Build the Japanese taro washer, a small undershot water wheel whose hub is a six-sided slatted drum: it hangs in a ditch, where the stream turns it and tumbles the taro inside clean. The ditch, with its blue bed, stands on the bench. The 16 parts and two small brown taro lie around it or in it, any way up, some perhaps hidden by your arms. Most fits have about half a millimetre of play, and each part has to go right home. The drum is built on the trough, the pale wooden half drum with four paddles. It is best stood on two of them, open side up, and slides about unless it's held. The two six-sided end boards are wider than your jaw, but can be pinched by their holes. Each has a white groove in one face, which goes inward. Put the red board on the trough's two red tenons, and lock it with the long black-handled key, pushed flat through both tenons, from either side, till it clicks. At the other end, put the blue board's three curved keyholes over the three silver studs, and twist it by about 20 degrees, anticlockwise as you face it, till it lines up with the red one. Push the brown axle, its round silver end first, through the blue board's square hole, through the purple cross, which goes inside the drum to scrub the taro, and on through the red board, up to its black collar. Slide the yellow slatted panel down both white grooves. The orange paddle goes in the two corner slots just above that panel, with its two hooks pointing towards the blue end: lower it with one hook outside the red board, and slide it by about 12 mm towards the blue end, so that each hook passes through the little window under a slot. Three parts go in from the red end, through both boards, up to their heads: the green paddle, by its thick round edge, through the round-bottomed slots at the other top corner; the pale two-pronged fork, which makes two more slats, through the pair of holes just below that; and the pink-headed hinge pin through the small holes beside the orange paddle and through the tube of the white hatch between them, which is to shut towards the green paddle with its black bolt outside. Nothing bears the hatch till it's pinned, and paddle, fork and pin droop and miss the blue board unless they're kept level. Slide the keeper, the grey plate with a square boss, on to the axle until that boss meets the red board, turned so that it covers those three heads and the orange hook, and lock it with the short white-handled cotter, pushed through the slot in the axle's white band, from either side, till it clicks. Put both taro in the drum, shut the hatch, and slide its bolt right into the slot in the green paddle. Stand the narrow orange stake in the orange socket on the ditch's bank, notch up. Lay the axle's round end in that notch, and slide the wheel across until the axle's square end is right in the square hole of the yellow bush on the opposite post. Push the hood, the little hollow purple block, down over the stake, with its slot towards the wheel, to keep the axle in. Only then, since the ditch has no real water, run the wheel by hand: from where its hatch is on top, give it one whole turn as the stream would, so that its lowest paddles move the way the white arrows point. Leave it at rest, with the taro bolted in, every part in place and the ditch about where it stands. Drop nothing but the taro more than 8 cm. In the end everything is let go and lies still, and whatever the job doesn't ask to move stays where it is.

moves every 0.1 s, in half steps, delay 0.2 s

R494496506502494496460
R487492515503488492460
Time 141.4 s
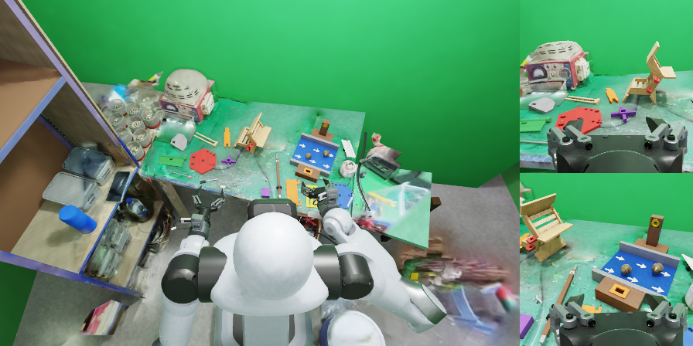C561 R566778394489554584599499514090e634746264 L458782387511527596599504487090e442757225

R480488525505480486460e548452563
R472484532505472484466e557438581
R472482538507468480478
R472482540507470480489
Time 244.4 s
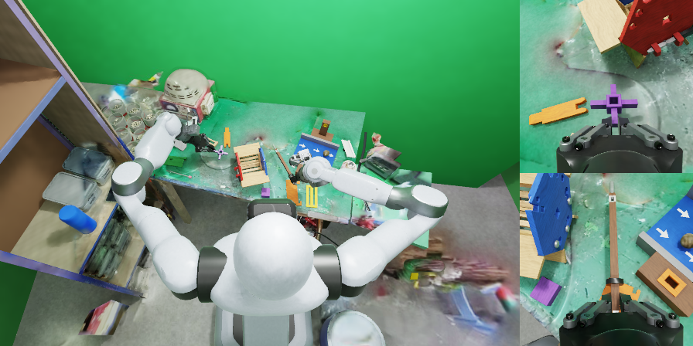C561 R549795404479591535588503547012e638704332 L454800443546588513483524404009e406705347

R569478538502466496490e496402496 L473486522524518525492
R567482538500468496490e494434496 L477484521524518525492
R555484539502466496490 L489480519523520523492
R547486539502466498490 L493478518523522521492
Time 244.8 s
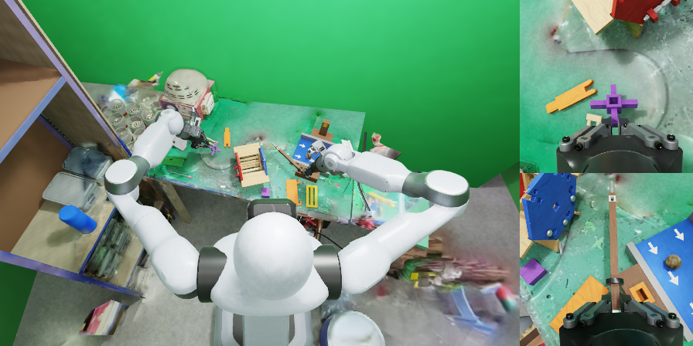C561 R559791409472591529574502567012e639683331 L448797448533592522468533411009e404700346

R536490538502466500490 L501478518523522519492
R535492540502468498490e466460532 L507476520523524517492
R528496538500466498490e458462541 L517472517523526515492e489496489
R526498538502464496490 L519470517523526513492e487498489
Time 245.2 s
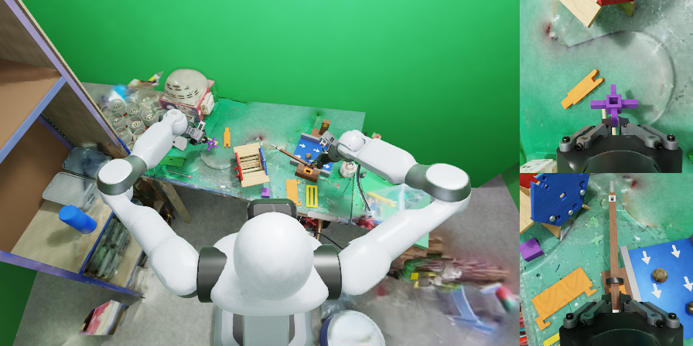C561 R567788416464591520551501586012e635677334 L447791453523591536446542427009e401696344

R521502541502466498490 L531468516523528509492
R510506535500466500490 L535466516523528511492
R508508536500466498490 L535464516523528511492
R508510538502466498490 L539466514521530509492
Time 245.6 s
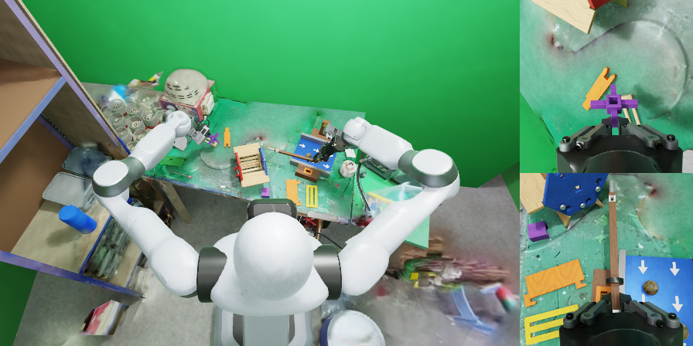C561 R569787422460591512529500596012e628674342 L451785457523586545431547445009e399695342

R504510538502466498490 L535466514521528509492
R504508538502466498490 L533464516523528509492
R500506538502466500490 L535466514523530509492
R502506538502468500490 L535468512523528511492
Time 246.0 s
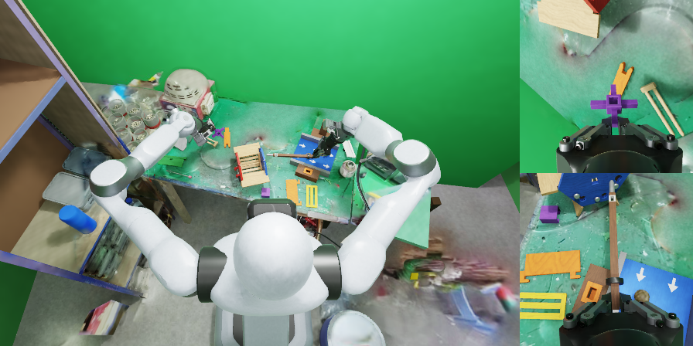C561 R569788429459591499498500600012e618677352 L459777461528579555417549472009e399692341

R504506530502476500490 L537470508521528511492
R500506526502482500490 L538472502519530509492
R489510513500490500490 L538474494519532509492e494504492
R476512504 L537478488519532509492e491504491
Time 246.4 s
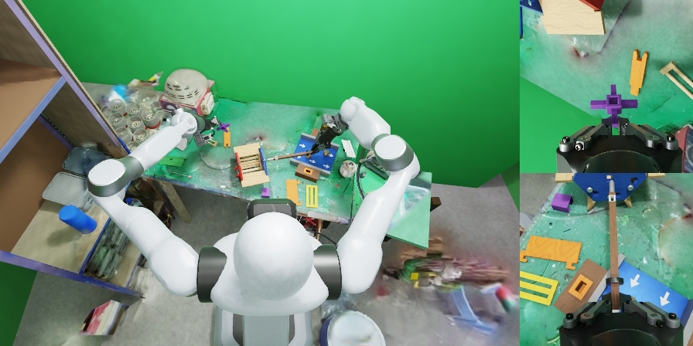C561 R569789433459591492480499598012e610682358 L465771463533573560411545495009e398691341

R482508497 L541482479516532507492
R490504499 L540486473514534507492
R496502502 L538486468512534507492
R496502502 L538490462512534507492
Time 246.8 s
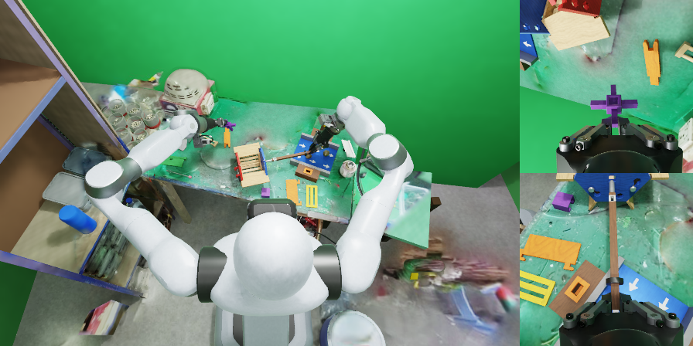C561 R567791434460591491477500597012e607684360 L473766461543567560410538523009e397690339

R496502502 L541492453512534507492
R496502502 L541494449511534509492
L543494447511536509492
L543494447510536507492
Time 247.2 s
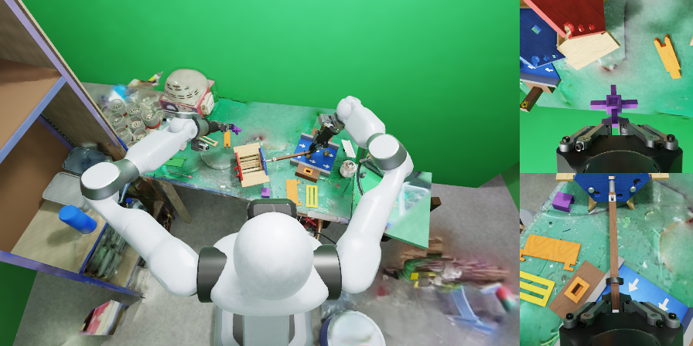C561 R566791434460591491477500597012e607684360 L482763451555565553418527551009e395688337

L539496447510534507492
Re492490503 L539496447510534507492
Re490490503 L543494447510536507492
R506498500 L541496447511536509492
